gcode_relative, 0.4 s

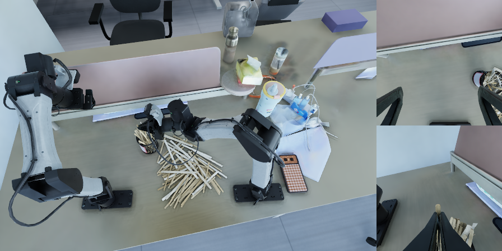R 234 153 190, 8 97 -22, 99 -10 -11, 5. L 271 355 312, 47 1 -88, -1 -100 -1, 98. Camera -200 -24 896, 52 -1 -85, -4 -100 -1

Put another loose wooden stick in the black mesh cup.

T1 G91 G1 X-3.6 Y-5.0 Z-23.3 A-0.1 B0.1 C0.2 S0.0
T2 G91 G1 X0.0 Y0.0 Z0.0 A0.0 B0.0 C0.0 S98.2
